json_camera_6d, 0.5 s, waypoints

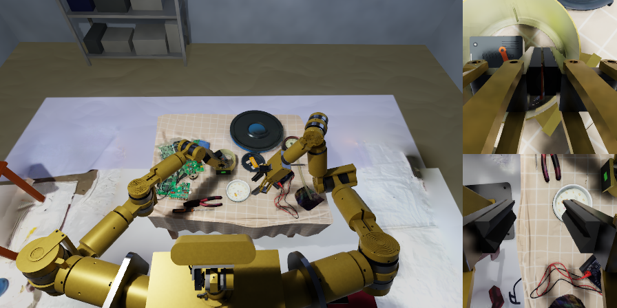R 98 134 1101, -43 51 75, 5 -82 58, 50. L -29 57 1429, 45 23 86, 57 67 -48, 2. Camera 1248, 2 -57 -82
{"right": {"position": [0.098, 0.134, 1.101], "rotation": [-0.904, -0.281, -0.323, 0.049, -0.816, 0.576], "gripper": 0.050}, "left": {"position": [-0.029, 0.057, 1.429], "rotation": [0.685, -0.709, -0.164, 0.574, 0.665, -0.478], "gripper": 0.002}}

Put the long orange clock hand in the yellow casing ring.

{"right": {"position": [0.097, 0.134, 1.100], "rotation": [-0.904, -0.280, -0.324, 0.047, -0.816, 0.576], "gripper": 0.051}, "left": {"position": [-0.028, 0.054, 1.424], "rotation": [0.686, -0.709, -0.167, 0.573, 0.667, -0.477], "gripper": 0.000}}
